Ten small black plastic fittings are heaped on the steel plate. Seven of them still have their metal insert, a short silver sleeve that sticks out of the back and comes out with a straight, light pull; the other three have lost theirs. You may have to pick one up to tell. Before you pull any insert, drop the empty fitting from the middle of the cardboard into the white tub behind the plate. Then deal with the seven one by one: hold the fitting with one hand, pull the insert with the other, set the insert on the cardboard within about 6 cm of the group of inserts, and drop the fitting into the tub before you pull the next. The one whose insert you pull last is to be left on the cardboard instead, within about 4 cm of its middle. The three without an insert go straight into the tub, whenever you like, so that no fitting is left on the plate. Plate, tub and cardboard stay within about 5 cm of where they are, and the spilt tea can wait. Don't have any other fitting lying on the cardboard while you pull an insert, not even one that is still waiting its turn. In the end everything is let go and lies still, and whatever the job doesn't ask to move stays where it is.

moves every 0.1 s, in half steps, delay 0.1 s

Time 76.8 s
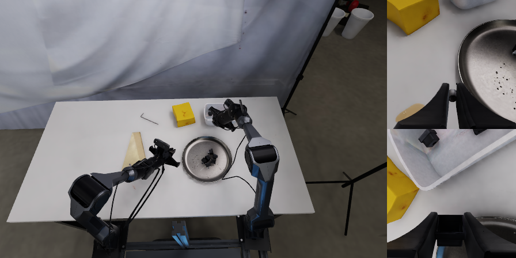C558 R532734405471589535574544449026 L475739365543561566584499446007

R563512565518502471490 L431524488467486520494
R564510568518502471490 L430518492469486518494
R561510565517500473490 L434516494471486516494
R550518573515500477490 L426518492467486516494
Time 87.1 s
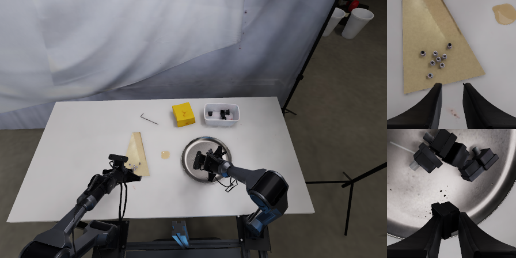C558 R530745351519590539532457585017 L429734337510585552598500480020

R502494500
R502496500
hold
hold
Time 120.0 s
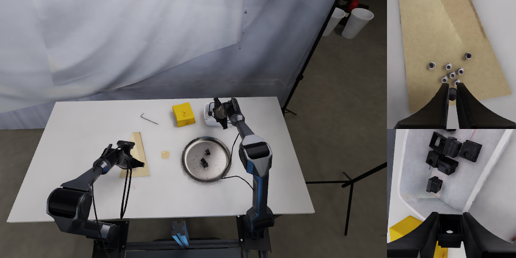C558 R534735417485587547529549418024 L425746350501598522599503485007

R515526565508506496490 L464524500470482498494
R503532560506504496490 L474540501474486497494
R493538562 L480556501478490497494
R494532544 L490562501484492497494
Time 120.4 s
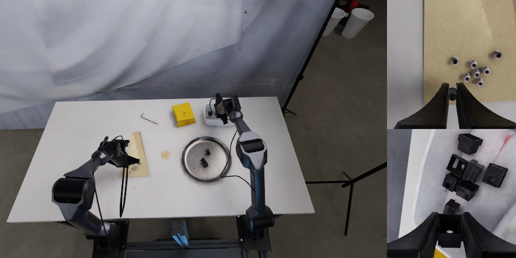C558 R536739429489584552527553420024 L418751350499600507600501495007

R497524518 L496556502490496497494
R498514502498498498522 L504534506
R498506500500498498522 L504520506
R501490474498498500518 L504512504
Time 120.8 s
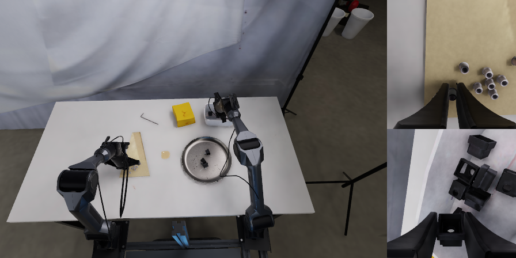C558 R535743433489584552527553420035 L417757350499600502600501498007

R503476448494498500500 L504512502
R504462430 L504512500
R494470424490498499500 L504512500500500498514
R482488419484498499500 L504508500500500498509
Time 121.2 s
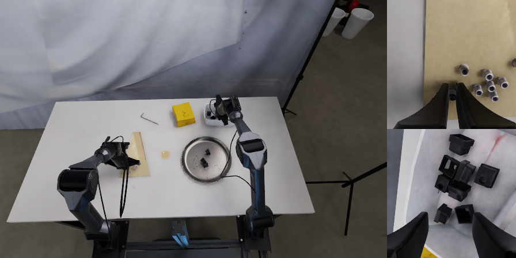C558 R537739425490587549527550418045 L417758350500600502600500498008

R477506415478500499500 L502506500500500500505
R471520404472500499500 L502484498
R473522402470498496500 L502462496502500500500
R478518417474498497500 L504452496
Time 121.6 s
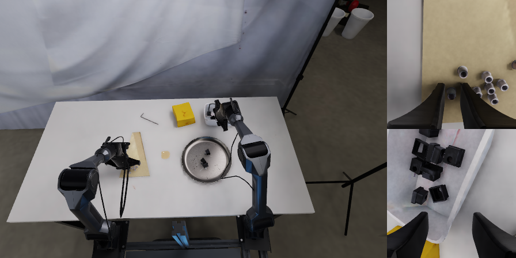C558 R534739412490591539527540413045 L417758350500600502600500498015

R479518415474498497500 L515436485516506501506
R479518411474498497500 L527428473530510500506
R484514431480498497500 L523444475526510499500
R484514433480498497500 L527450475532512500500
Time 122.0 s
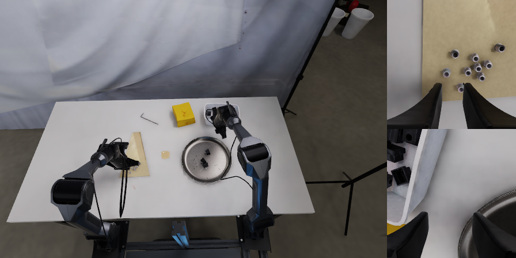C558 R532741400492596527529528409045 L419750347501600510600500495020

R482514431480498497500 L531448476538512498500
R480516425478498495500 L536442470544514496500
R480516423476498495500 L536440470546514494500
R482516429478498495500 L533444474544514494500
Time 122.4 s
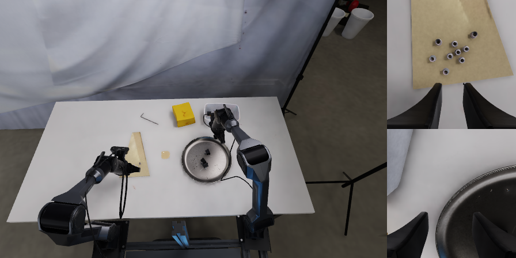C558 R529743391494598518531519407045 L423743341503596528599500488020

R485514435480498495500 L531448478542514494500
R490510453486500497500 L521464489530508496500
R490508457488500497500 L514470493522506495500
R490508459488498497500 L512474497520506497500
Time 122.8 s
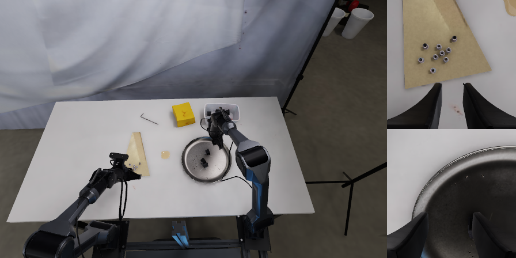C558 R528744383496599510532511406045 L427737337509589545599499483020

R490508461490498497500 L512478497516506497500
R492508464490498497500 L510484501512504499500
R492508466490500497500 L506488502508504500500
R494506466490500497500 L504488504506502500500
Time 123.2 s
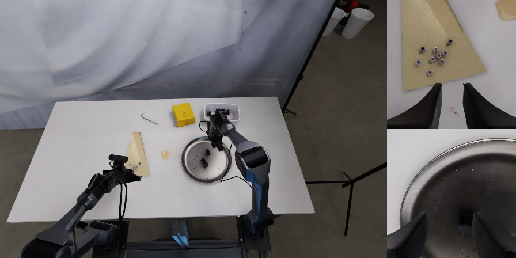C558 R527745379497600507533508406045 L428735337510586550598499481020

R494506472492500498500 L504488502
R496506472492498498500 L504488502
R496506470490498497500 L502490502
R494506468490498497500 L500494502
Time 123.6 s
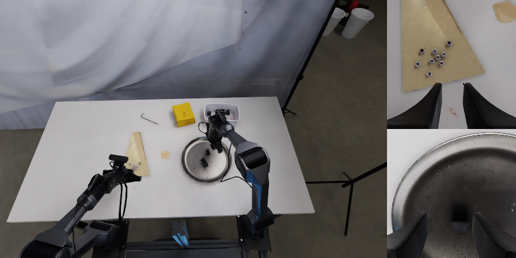C558 R526745377498600505533505406045 L429734337511585551598499481020

R496506472492500498500
R495504478494500500500
R497504482
R497502484
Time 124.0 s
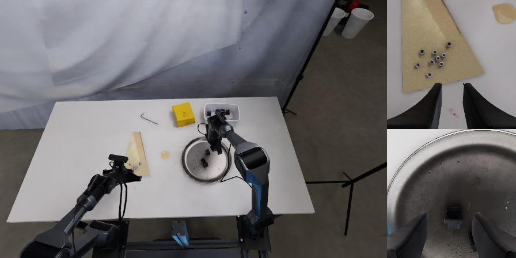C558 R526746375499600503534503406045 L429734337511585551598499480020

R497502486
R497504486
R497504488
R499502490
R498500496
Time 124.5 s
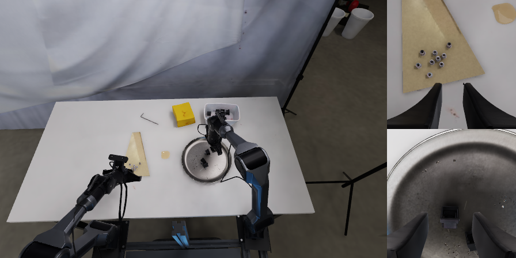C558 R526746374499600501534501406045 L429734337511585552598499480020

hold
hold
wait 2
R484504497500498500500 L522496505510510497500
R466508494500496500500 L546492508518518495500
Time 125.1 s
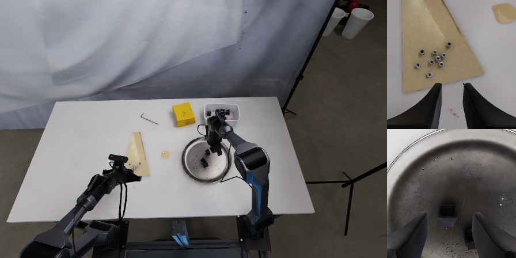C558 R525746373499600501534501406045 L429734337511585552598500480020

R470528496 L563490511524526491500
R482550501 L572490508527526489500
R494564506 L576490508527528489500
R498570508 L582490508527528487500
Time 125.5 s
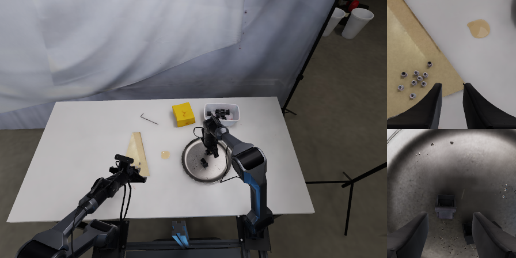C558 R521749371500600499536499407045 L438731339522576561594500467020

R498556508 L582490510525526487500
R500542508 L582494510521526487500
R500526506 L578498508517522487500
R500516506 L574498508517522489500
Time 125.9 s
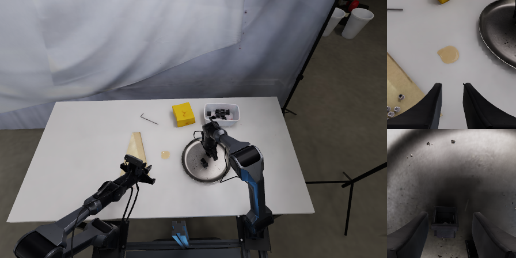C558 R521757371500600499536499407045 L452728342536564568588500453020

R500512506 L568500506515520489500
R500510504 L566502506513520489500
R500510504 L562504503511516491500
R500510506 L558504503511514491500
